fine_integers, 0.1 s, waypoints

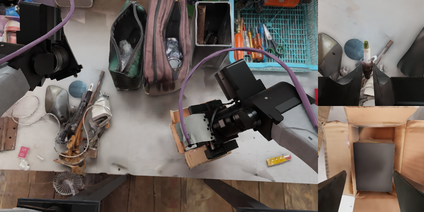R 237 -93 112, -23 49 -84, 93 36 -4, 73. L 400 281 129, 44 20 -87, 41 -91 0, 16. Camera 190 20 692, 19 3 -98, 4 -100 -2
23690,-9320,11228,-14972,-21465,-3901,7323,40022,28105,12897,-28807,-6115,-7444,1588

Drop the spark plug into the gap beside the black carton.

24304,-8988,12249,-14981,-21579,-4163,7218,40236,27712,14497,-28658,-5832,-8034,1112
